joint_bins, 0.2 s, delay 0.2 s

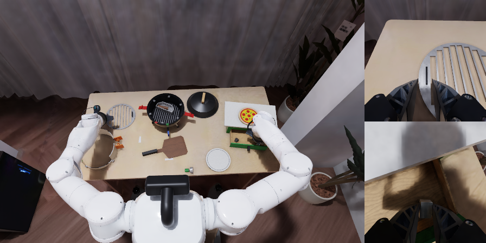R joints -9 -25 -19 -72 143 40 -51, 425 -487 39, 7 -20 -98, -48 -87 15, 18. L joints 31 -37 -14 -58 -88 31 10, 616 417 57, 63 4 -77, 7 -100 0, 20. Camera -100 -43 1224, 50 -1 -87, -3 -100 -1

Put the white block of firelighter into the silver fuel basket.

139 132 135 109 124 141 136 0 128 128 128 128 128 128 128 60
